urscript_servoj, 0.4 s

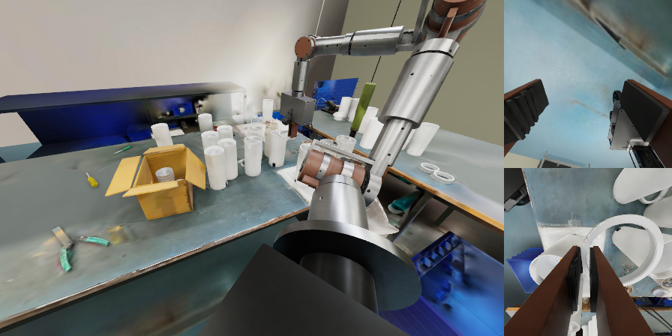R joints 102 58 -113 -93 146 87 -66, 357 -679 234, 0 -2 -100, 87 -50 1, 7. L joints -118 -65 105 -115 -40 130 -44, 579 454 -47, 2 1 -100, 0 -100 -1, 72. Torso joints 310. Base. Head -54 34. Camera 116 -59 514, 47 -67 -57, -82 -58 0
servoj([1.7881, 1.0037, -1.9796, -1.6243, 2.5439, 1.5185, -1.1488]) # right
rq_move(229) # right
servoj([-2.0636, -1.1396, 1.8386, -2.0086, -0.7005, 2.2701, -0.7704]) # left
rq_move(0) # left
set_torso([0.310])
set_base([0.000, 0.000, 0.0000])
set_head([-0.9509, 0.6000])

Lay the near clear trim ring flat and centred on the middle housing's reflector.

servoj([2.1575, 1.0988, -2.3361, -1.6260, 2.4258, 1.6798, -1.4681]) # right
rq_move(246) # right
set_base([0.000, 0.000, -0.0029])
set_head([-0.9490, 0.5998])
